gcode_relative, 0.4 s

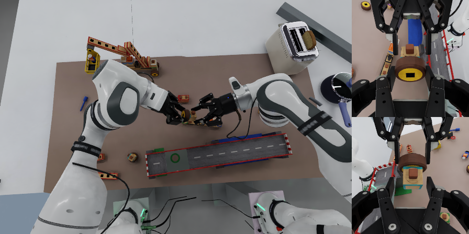R 476 49 290, -21 89 -40, 94 8 -34, 58. L 480 97 301, -21 -67 -71, -94 -6 34, 51. Camera 324 140 934, 23 -2 -97, -5 -100 1

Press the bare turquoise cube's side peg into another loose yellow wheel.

T1 G91 G1 X0.1 Y0.0 Z-0.4 A0.0 B0.0 C0.0 S57.9
T2 G91 G1 X-0.2 Y0.1 Z-0.8 A0.0 B0.0 C0.0 S11.3
